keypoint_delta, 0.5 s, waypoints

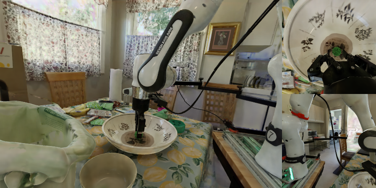R 13 309 573, 0 100 0, 15 0 -99, 58. Camera 346, 2 22 98, 100 -8 0

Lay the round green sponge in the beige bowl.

R504470499502501495501500504
